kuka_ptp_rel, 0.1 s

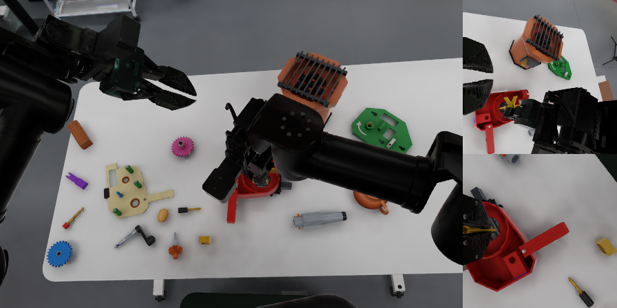R joints -70 -17 85 -86 23 12 85, 449 19 84, 1 0 -100, 55 84 0, 3. L joints -60 46 -40 -95 11 28 -82, 535 137 301, 10 -68 -73, -97 8 -21, 10. Camera 155 -3 854, 42 9 -90, 3 -100 -9

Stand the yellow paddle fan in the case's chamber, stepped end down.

R: PTP_REL {A1 0.00, A2 -0.02, A3 -0.01, A4 -0.12, A5 0.03, A6 0.08, A7 0.01}
R: GRIP(0.0)
